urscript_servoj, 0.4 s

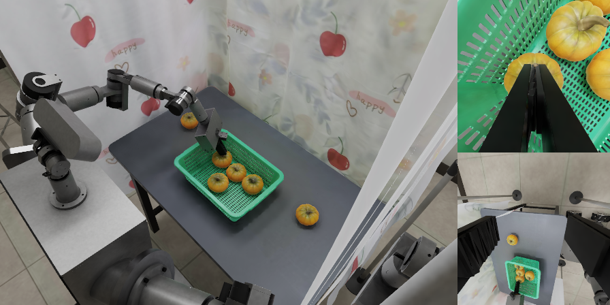R joints 120 61 -116 -108 157 67 96, 283 -519 398, 28 0 -96, -96 -4 -28, 72. L joints 20 63 -28 -86 -62 68 -19, 493 151 78, 23 -31 -92, -82 -57 -1, 1. Camera -75 -477 1065, 45 47 -76, 72 -69 0
servoj([2.0875, 1.0612, -2.0246, -1.8840, 2.7367, 1.1687, 1.6731]) # right
rq_move(0) # right
servoj([0.3511, 1.1059, -0.4880, -1.5094, -1.0839, 1.1824, -0.3395]) # left
rq_move(251) # left

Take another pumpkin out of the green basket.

rq_move(1) # right
servoj([0.2700, 1.0699, -0.5391, -1.5654, -1.1592, 1.2886, -0.3556]) # left
rq_move(255) # left
